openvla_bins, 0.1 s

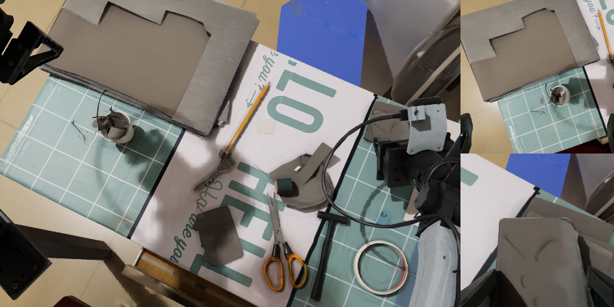R 278 -21 803, -10 -44 89, 99 -14 4, 66. L -239 -152 558, 34 -13 93, 72 68 -17, 98. Camera 826, 0 -23 -97

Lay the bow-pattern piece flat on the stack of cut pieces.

128 128 130 128 128 128 155 128 128 128 128 128 128 255
